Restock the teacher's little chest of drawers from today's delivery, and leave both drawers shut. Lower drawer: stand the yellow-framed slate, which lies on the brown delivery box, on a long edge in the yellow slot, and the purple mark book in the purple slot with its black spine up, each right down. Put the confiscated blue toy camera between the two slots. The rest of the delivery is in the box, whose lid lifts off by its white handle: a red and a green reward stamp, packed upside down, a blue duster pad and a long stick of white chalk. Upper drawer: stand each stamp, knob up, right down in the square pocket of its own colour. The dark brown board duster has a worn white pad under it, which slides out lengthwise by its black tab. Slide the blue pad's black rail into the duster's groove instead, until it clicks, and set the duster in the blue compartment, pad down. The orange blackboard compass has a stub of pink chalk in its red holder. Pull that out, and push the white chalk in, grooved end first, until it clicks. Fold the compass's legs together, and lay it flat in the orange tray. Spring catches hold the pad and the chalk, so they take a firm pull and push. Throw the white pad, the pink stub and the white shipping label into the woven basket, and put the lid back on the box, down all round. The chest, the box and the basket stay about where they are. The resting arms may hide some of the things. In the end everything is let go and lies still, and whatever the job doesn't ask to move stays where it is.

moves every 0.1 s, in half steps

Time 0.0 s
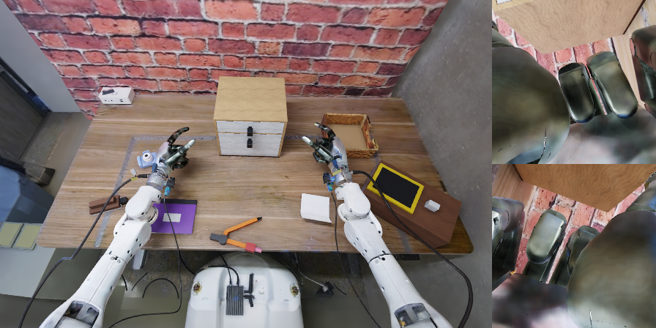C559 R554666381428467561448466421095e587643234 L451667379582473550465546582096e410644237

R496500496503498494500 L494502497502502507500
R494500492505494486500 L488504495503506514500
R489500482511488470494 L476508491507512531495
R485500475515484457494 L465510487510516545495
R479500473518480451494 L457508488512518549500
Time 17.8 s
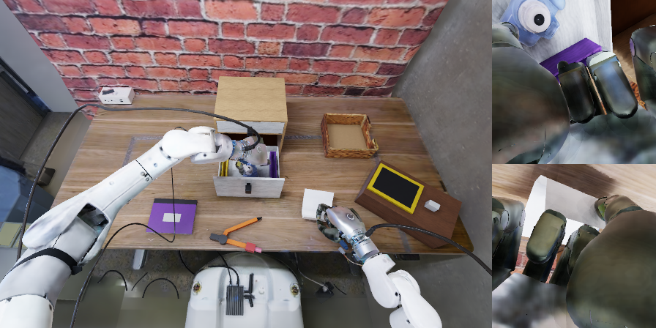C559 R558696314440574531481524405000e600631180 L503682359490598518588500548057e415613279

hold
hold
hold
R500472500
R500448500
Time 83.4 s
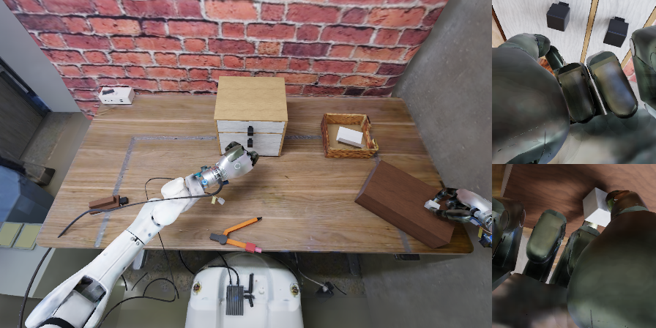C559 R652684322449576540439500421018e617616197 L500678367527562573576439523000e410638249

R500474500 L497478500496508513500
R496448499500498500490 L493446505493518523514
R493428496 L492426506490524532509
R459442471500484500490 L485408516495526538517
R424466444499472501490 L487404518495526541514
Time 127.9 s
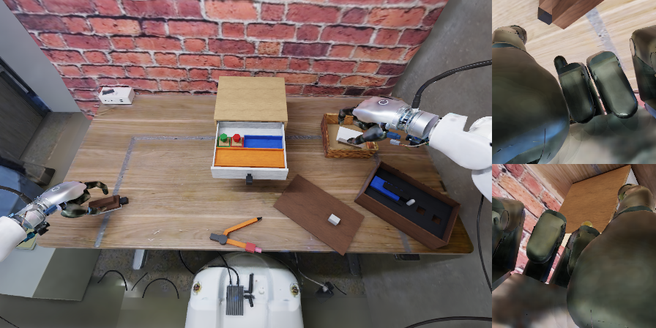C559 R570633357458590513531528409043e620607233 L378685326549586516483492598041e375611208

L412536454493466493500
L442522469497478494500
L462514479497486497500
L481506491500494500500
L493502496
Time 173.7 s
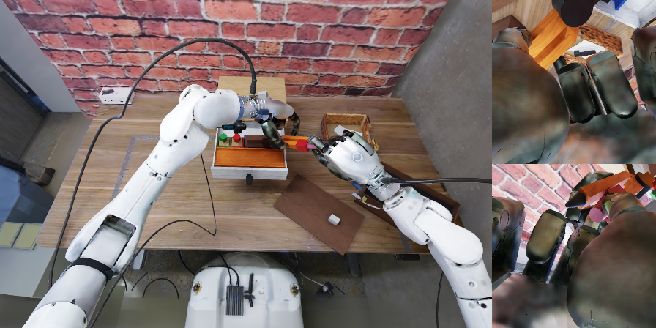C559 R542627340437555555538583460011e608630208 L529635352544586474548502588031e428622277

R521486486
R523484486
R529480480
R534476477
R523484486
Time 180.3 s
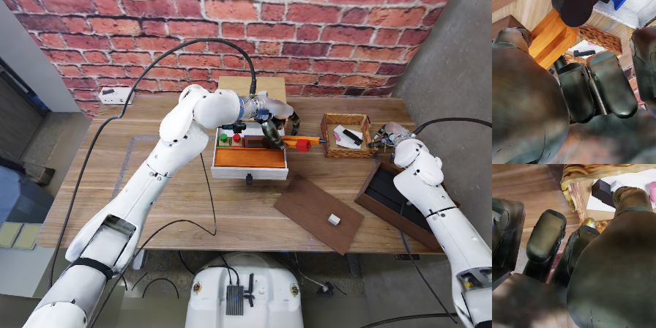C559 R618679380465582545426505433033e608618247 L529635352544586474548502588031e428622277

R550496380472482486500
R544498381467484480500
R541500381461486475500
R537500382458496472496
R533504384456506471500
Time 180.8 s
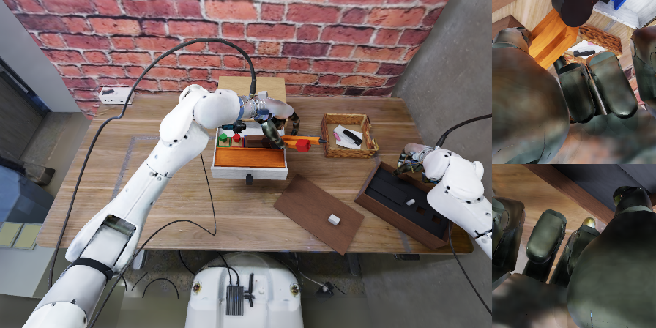C559 R630679349481597512432495427033e620605235 L529635352544586474548502588031e428622277

R521506392464520475500
R517506399472530477500
R508508415484530488500
R506508432494528495500
R506504454498520496500
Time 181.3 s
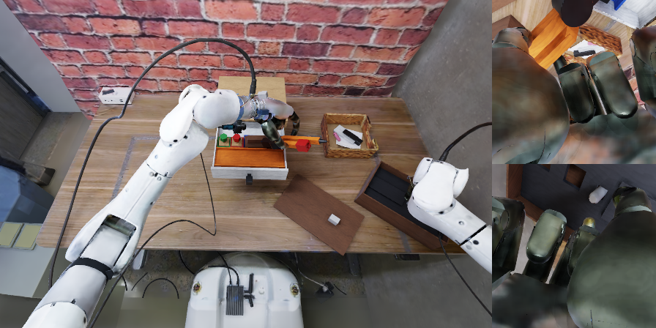C559 R635680328495600498416494447032e621603237 L528635352544586474548502588031e428622277

R501504469499512499500e495518490
R499502486e497518492
R498504493
hold
hold
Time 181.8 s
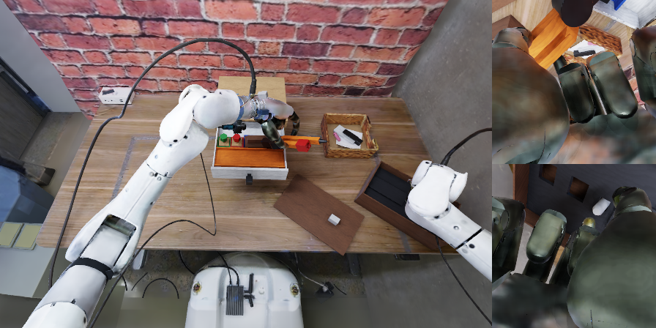C559 R635680325495600497414495450032e620605236 L528635352544586474548502588031e428622277

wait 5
R517518508
R530532517
R532536516
R517520508
R512518505e489526498
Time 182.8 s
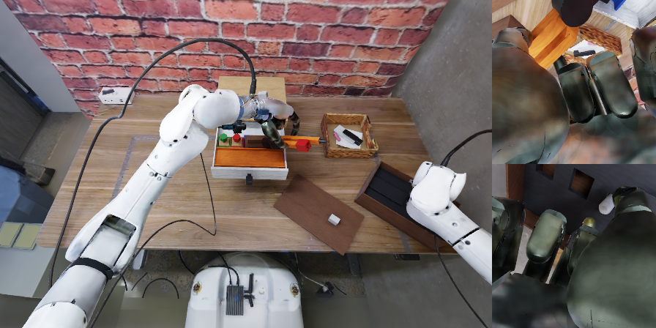C559 R640686328496600497414495450032e618609236 L528635352544586474548502588031e428622277

R510520507e486532498
R509526502
R509518502
R506514503
R501514501
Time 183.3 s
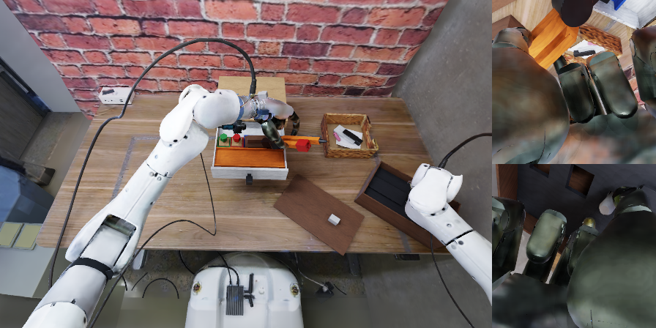C559 R642690329495600497414495450032e616613236 L528635352544586474548502588031e428622277

R499518499
R497518500
R499516499
R499510499500500500469
R499504499500500500469e494512497
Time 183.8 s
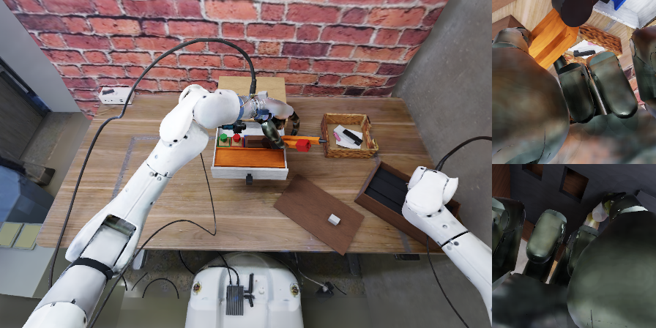C559 R642693329495600498414495450011e615615236 L528635352544586474548502588031e428622277

R500502500500500500492e494510497
R500502500500500500492
R500502500500500500492
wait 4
R500486500
R500472500
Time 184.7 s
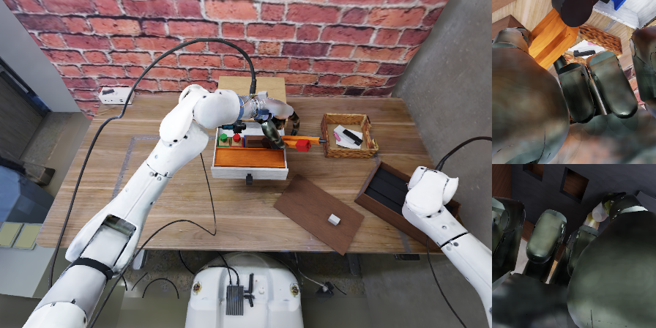C559 R642692329495600497414495450011e615615236 L528635352544586474548502588031e428622277

R500450503
R500436503
R496418504
R493406507504498501492
R460414520517482505492
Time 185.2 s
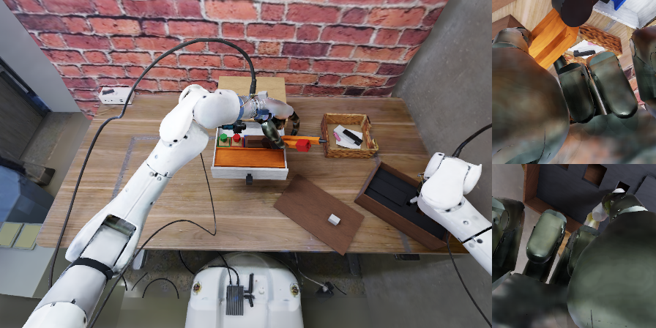C559 R640675329494600499415495448011e620607234 L528635352544586474548502588031e428622277

R429426530527470509492
R416442524527462509492e511502426
R422446518524460506492e504518425
R428448510524460506492
R431446510524460503492
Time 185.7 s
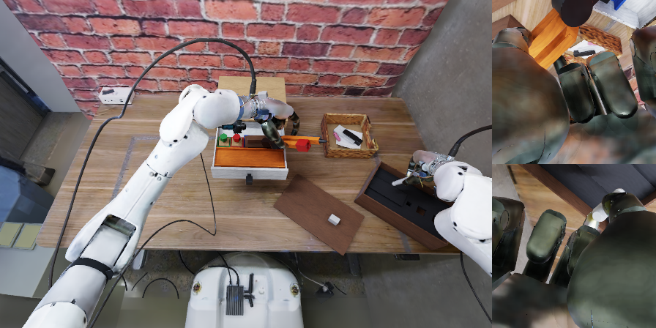C559 R620661335484597518437504422011e622607217 L528635352544586474548502588031e428622277

R431442504527458503492
R427440503530454503492
R431440499531454504492
R432440497533454503492
R436440493534456501492
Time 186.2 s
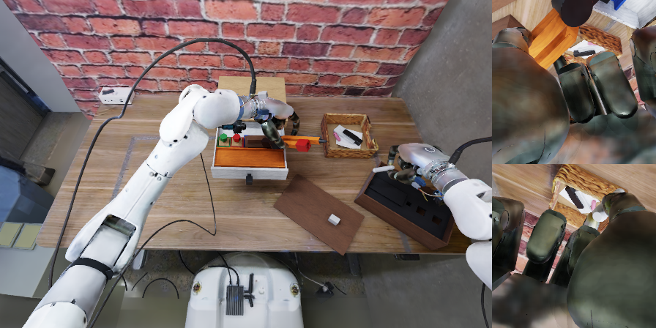C559 R600647336470589534474527407011e619614198 L528635352544586474548502588031e428622277

R435442492534456501492
R434444489537456501492
R437446489537458501492
R440448486534458501492
R439448487535458500492
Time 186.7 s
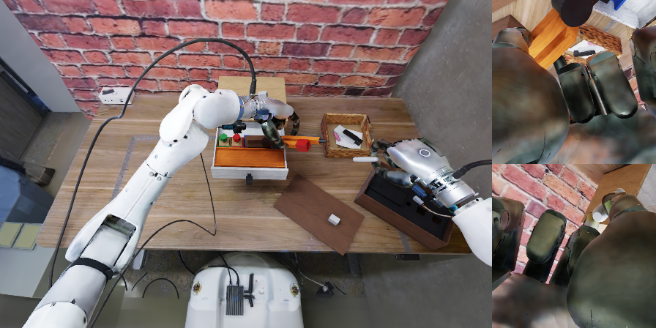C559 R581632334452575546510557418011e616616191 L528635352544586474548502588031e428622277

R439448487537458501492
R436446487537458501492
R436446487535458500492
R434446486537456498492
R437462494530464500492
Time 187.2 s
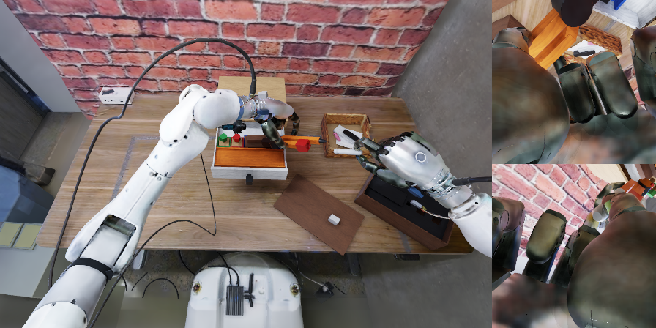C559 R563618330433559546535579450011e617617200 L528635352544586474548502588031e428622277

R441476503521474500492
R444504517511486500492
R449524526504494498492
R463526523
R475516515
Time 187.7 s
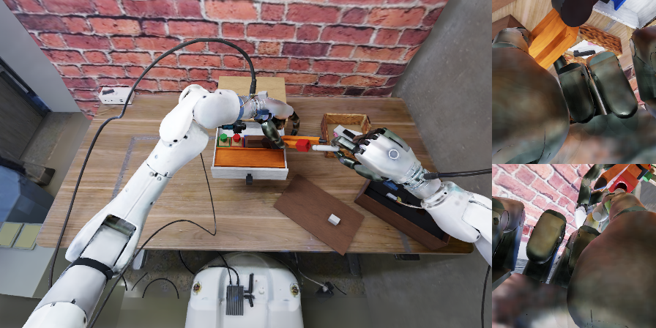C559 R552620334429556544540582459011e617619209 L528635352544586474548502588031e428622277

R488504508
R496500502e493512502
Re494510500
hold
hold
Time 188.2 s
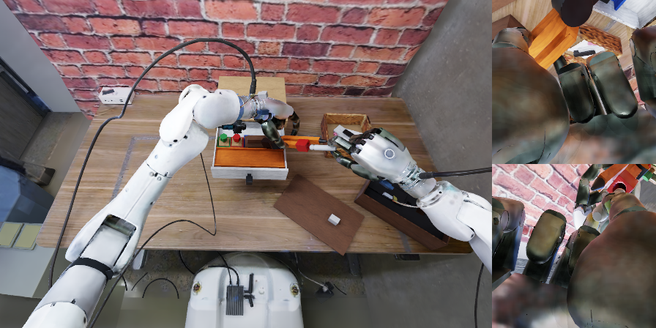C559 R551620334429555544539582459011e616621209 L528635352544586474548502588031e428622277

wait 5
R493502505499506499492
R489504509496512496492
R490504505497508497492
R490504502
R492508506
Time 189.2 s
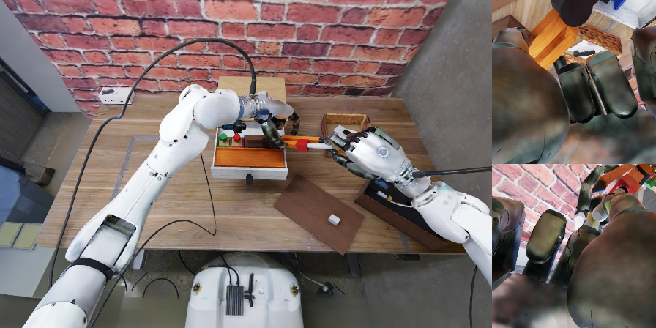C559 R549621336433558547539581456011e615622208 L528635352544586474548502588031e428622277

R492506503
R493506505
R492508506
R493506505
hold
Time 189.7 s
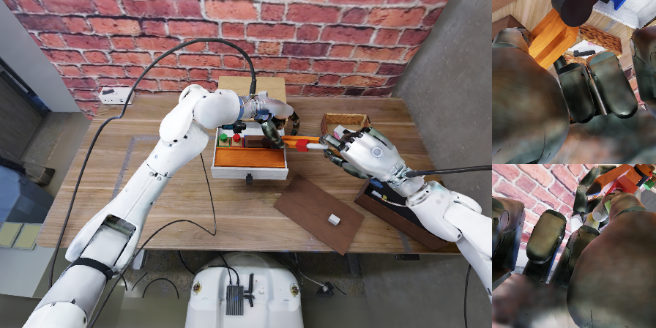C559 R547622337433558546539581456011e614623209 L528635352544586474548502588031e428622277

hold
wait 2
R496506504
R490508507
R490508507
R489508506
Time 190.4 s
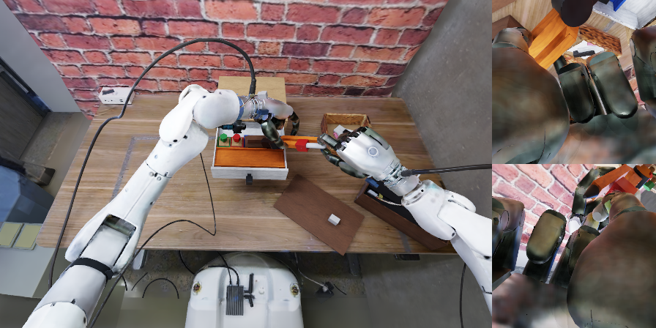C559 R546624338433558547539581456011e614624210 L528635352544586474548502588031e428622277

R489510506499498501492
R489510506
R492506506
R496504502 L504498498
R497504500 L507498495
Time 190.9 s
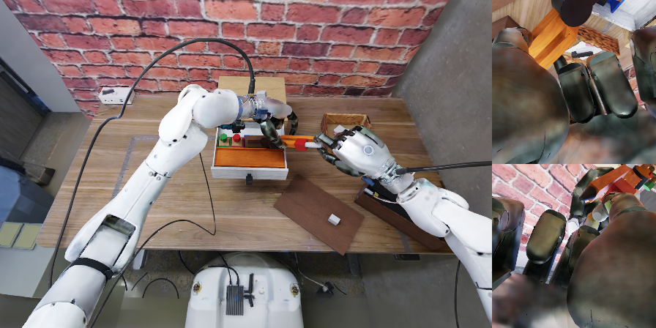C559 R544625339432557546539581456011e613624212 L528636353544586475547502588031e428622277

R499504499 L507498495
R497504497 L507498495
R497504497 L507498495
R499504499 L504498496
R499504499 L504498496
R499504499 L506498497
R499504499 L506498497
R499504499 L504498496
R497504497 L504498496
R497504497 L504498496
R497504497 L504498496
R499504499499500499514 L504498496
R499504499 L504498496
R500504497500498500510 L504498496
R501500496 L493504507
R504500498500500500511 L489506509
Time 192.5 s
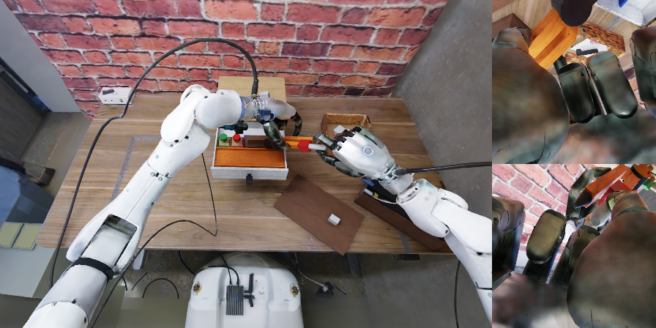C559 R544625339432557546539581456021e613624212 L530635351544586474549501587031e429622277

R504498498500500500511 L490504507
R514490491500500500505 L495502506
R525482485 L496502504
R547476475499504499500 Le487492502
R562474468497506500500 Le486492503
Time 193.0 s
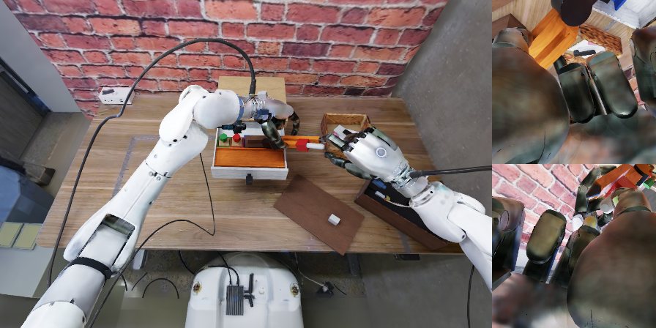C559 R551622335432557546538581455028e614623207 L528635352544586474548502588031e427622277

R570522471486522501500 L490500502496496502490
R570572480475536501500 L486500501493490502490
R556608483466542499500 L463504504488476508490
R543614488463544496500 L445510507482466514490
R529612489462544497500 L432512506491460519490e466484501
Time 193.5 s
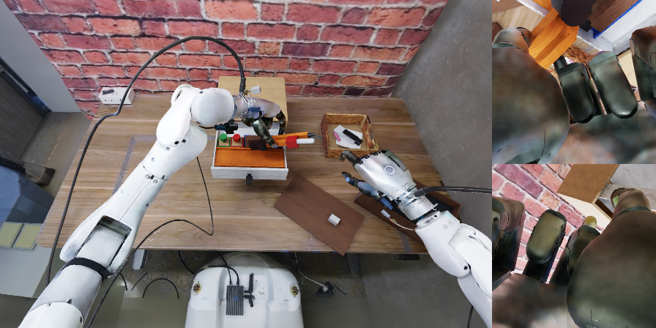C559 R566643332451571549519564426028e609626190 L519637354543587475528513595031e425621277

R519612491462542497500 L428514505501458523490e456478503
R512610490459540498506 L422518499513464531490
R508606488459540500506 L422522494520470535490
R502594486462540500506 L443530488517482529490
R498586482460540499500 L463540485509492522490e465472506
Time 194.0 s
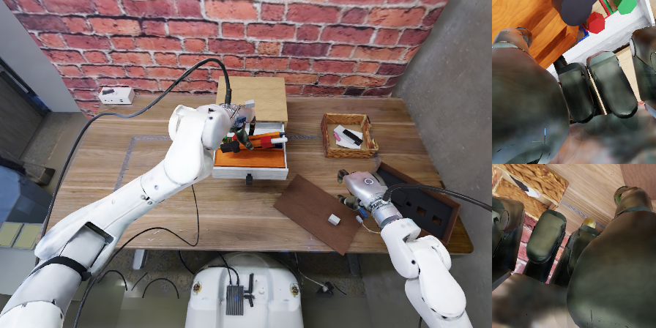C559 R573671328471589534487531406034e600634189 L501642355526597496498504600031e417618276

R492572473463540499500 L483538489503496511490e471470508
R490562466464542497500 L491528498502500507490
R484552453469544499505 L496514499
R481542444473544497505 L496508499
R479532440479536500500 L496504502
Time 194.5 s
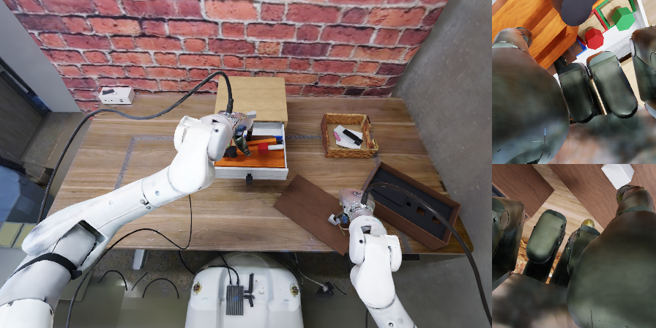C559 R574685316485598515450506414038e589644199 L499646354522598498497503600031e414615277

R481524444485528502500 L497504500e485474511
R488518457490520502500 L497504500e484468512
R492512473493512502500 L494500503
R498506487497506500500
hold
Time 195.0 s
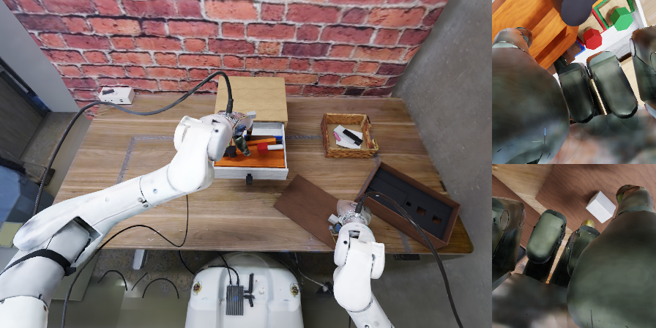C559 R572688308486598511439500421038e583647199 L499646355521598498497503600031e412612278

hold
hold
hold
hold
hold
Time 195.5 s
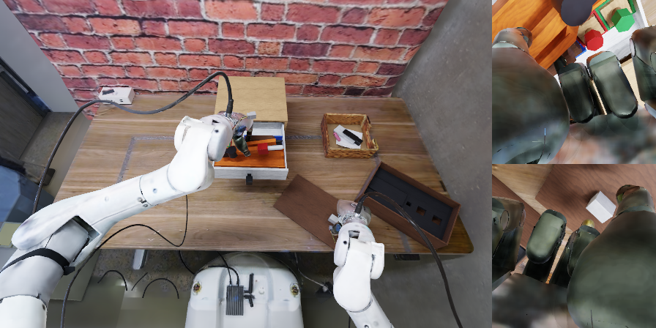C559 R572688308486598511439500421038e583647199 L499646354521598497497503600031e412612278

hold
L499512501500500497490
L499524501
L497532497
L499532499
L499528499e493502496
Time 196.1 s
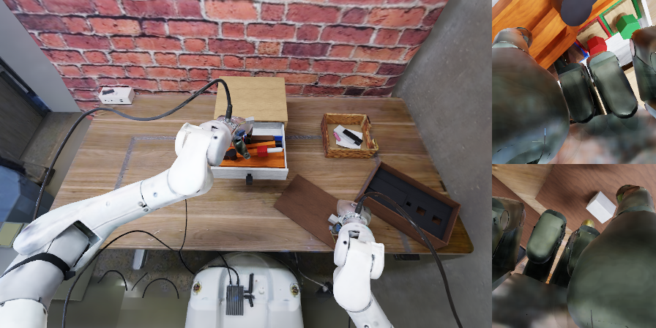C559 R572688308486598511439500421038e583647199 L499651355523597498497503600031e411614276

L500526497e494498497
L496520499
L497520497
L496522499
L497526497
